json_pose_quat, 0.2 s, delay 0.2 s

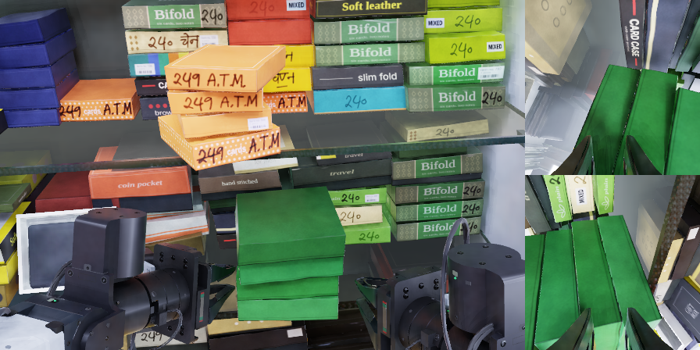R 256 -126 44, 89 41 -18, -19 -2 -98, 22. L 319 41 30, 72 -62 -30, 31 -10 95, 21. Camera -273 -2 422, 92 -2 -39, -3 -100 -3
{"right": {"position": [0.256, -0.126, 0.044], "rotation": [0.549, -0.633, 0.436, -0.328], "gripper": 0.022}, "left": {"position": [0.319, 0.041, 0.030], "rotation": [0.550, 0.712, 0.381, 0.213], "gripper": 0.021}}

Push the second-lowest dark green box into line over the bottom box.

{"right": {"position": [0.267, -0.102, 0.036], "rotation": [0.566, -0.641, 0.424, -0.299]}, "left": {"position": [0.331, 0.013, 0.038], "rotation": [0.575, 0.726, 0.328, 0.186], "gripper": 0.022}}
